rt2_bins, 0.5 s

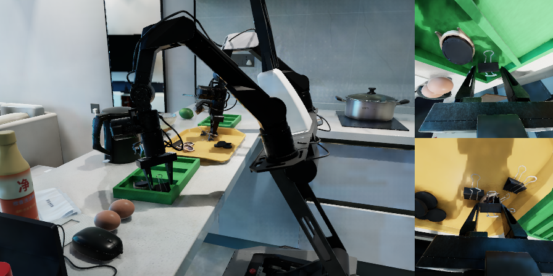R 325 -97 43, 19 -7 -98, 53 -83 17, 41. L 257 473 31, -20 7 -98, -61 -79 7, 49. Camera -152 1132 389, 37 -89 -28, -92 -38 0

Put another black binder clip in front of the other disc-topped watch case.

0 128 128 134 128 129 128 178 128 128 134 128 128 128 134
